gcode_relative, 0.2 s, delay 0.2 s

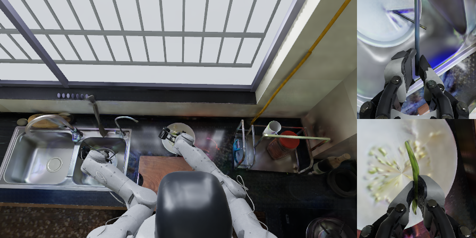R 571 30 249, 51 11 -85, 79 -46 42, 4. L 434 453 248, 39 8 -92, 84 -45 31, 5. Camera 70 14 1516, 44 2 -90, 3 -100 -1

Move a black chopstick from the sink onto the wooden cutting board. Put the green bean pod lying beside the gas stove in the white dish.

T1 G91 G1 X0.2 Y0.5 Z-5.4 A0.1 B-0.1 C0.0 S0.1
T2 G91 G1 X-1.0 Y0.8 Z-0.6 A0.2 B0.2 C-0.2 S0.8
